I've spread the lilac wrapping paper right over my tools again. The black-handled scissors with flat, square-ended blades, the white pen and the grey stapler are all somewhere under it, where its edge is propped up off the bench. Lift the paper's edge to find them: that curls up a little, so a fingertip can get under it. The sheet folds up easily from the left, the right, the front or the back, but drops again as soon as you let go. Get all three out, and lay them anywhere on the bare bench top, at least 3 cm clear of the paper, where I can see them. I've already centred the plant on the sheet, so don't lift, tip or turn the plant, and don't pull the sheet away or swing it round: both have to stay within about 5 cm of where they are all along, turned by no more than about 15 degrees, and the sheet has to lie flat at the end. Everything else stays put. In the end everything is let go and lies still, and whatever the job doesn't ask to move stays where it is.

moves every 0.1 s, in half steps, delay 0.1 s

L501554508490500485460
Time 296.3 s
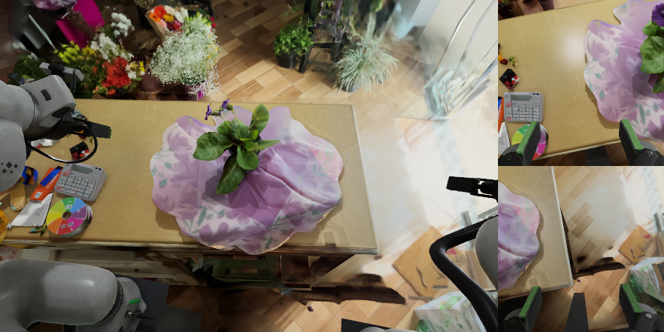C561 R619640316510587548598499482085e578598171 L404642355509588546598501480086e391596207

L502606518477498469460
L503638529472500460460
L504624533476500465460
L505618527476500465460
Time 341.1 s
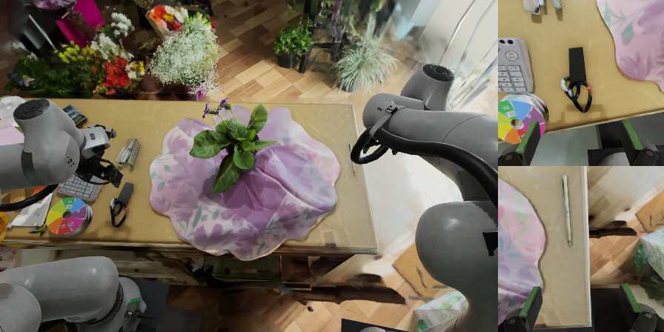C561 R605701374500600500600500495084e580582270 L388700347500600499597500477086e403574246

hold
hold
R500504498
hold
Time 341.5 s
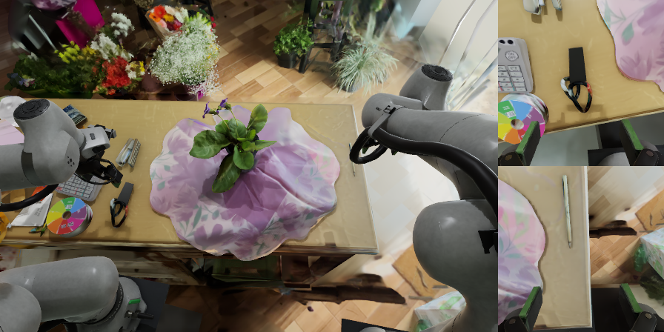C561 R604701374500600500600500495084e579582270 L388700347500600499597500477086e403574246

hold
hold
hold
hold
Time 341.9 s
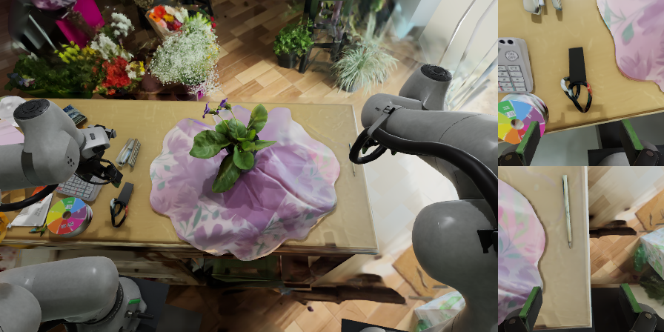C561 R604701374500600500600500495084e579582271 L388700347500600499597500477086e403574246

hold
hold
hold
hold
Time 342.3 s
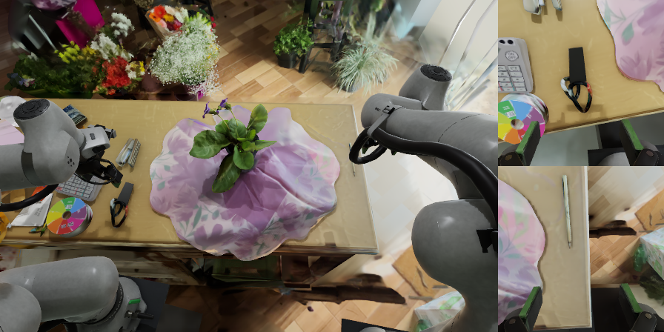C561 R604701374500600500600500495084e579582271 L388700347500600499597500477086e403574246

hold
hold
hold
hold
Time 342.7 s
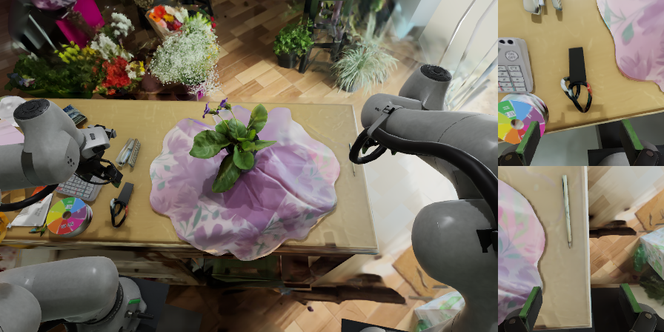C561 R604701374500600500600500495084e579582271 L388700347500600499597500477086e403574246

done
